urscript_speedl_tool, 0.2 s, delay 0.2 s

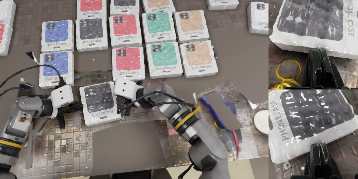R -52 655 223, -71 70 12, 18 1 98, 0. L -166 649 202, 70 67 24, 34 -2 -94, 0. Camera 680, 0 93 37, 100 0 0

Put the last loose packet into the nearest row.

speedl(in_tool([-0.004, 0.006, 0.037, -0.05, 0.01, 0.03]), a=5) # right
rq_move(255) # right
speedl(in_tool([-0.029, -0.038, 0.003, 0.01, 0.00, -0.02]), a=5) # left
rq_move(255) # left
